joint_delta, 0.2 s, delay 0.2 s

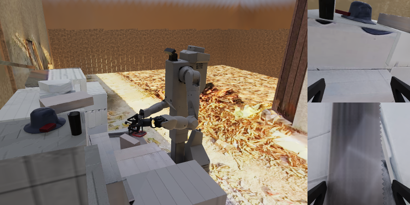R joints 10 -11 1 81 -30 -39 -14, 483 -317 42, 50 -5 -87, -24 -97 -8, 89. L joints 11 25 24 -91 28 28 33, 689 524 571, 97 -23 -1, -22 -96 19, 89. Torso joints -240. Base. Camera 997 1767 1193, -35 -87 -34, -93 37 0

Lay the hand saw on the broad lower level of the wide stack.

R492501517497506502464501 B500500500
